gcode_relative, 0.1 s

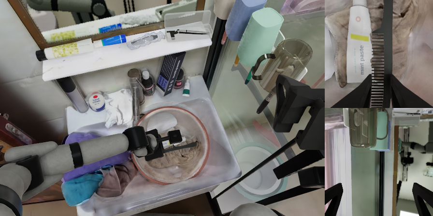R 277 -242 697, 93 2 -37, -3 100 -2, 90. L 370 -9 111, 13 -25 -96, -96 -28 -5, 23. Camera 90 -44 954, 48 3 -88, 4 -100 -1

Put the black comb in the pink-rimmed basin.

T1 G91 G1 X0.0 Y0.0 Z0.0 A0.0 B0.0 C0.0 S89.4
T2 G91 G1 X0.3 Y-0.1 Z-3.2 A0.0 B0.0 C0.0 S0.0
